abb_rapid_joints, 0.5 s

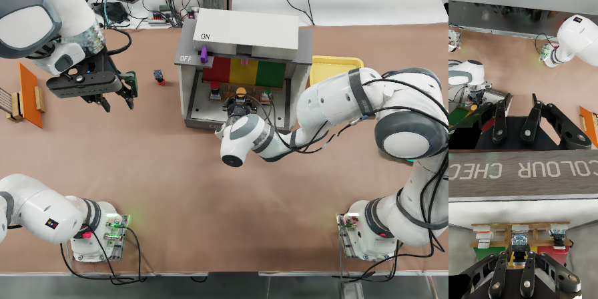R joints 36 31 29 -116 -101 107 -41, 468 -42 159, 92 -12 -38, 13 99 -1, 35. L joints -30 -33 -8 -118 -10 79 133, 236 289 492, -18 -2 -98, -15 99 0, 52. Camera -88 16 1042, 35 1 -94, 0 -100 -1
T_ROB_R: MoveAbsJ [36.4,31.3,29.1,-115.9,-100.8,107.2,-41.2], vmax, fine, tool0;
T_ROB_R: g_MoveTo 34.6;
T_ROB_L: MoveAbsJ [-30.3,-32.9,-8.0,-118.2,-10.0,78.9,133.4], vmax, fine, tool0;
T_ROB_L: g_MoveTo 52.1;

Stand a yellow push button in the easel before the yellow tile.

T_ROB_R: MoveAbsJ [35.3,32.6,28.6,-114.2,-102.1,108.1,-41.6], vmax, fine, tool0;
T_ROB_R: g_MoveTo 0.0;
T_ROB_L: g_MoveTo 52.0;
